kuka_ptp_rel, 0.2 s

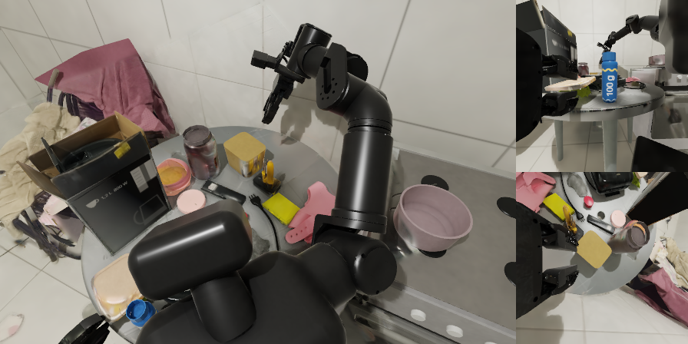R joints 41 -146 -11 -57 -89 16 67, 591 -405 215, 23 33 -91, 82 -57 0, 34. L joints 89 68 57 -115 -57 -45 40, 248 262 66, 43 -89 -17, -8 15 -99, 27. Camera -111 20 808, 60 -33 -73, -50 -87 -1

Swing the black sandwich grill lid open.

R: GRIP(36.0)
L: PTP_REL {A1 0.10, A2 -0.49, A3 0.56, A4 0.56, A5 -0.59, A6 -0.90, A7 0.79}
L: GRIP(27.9)
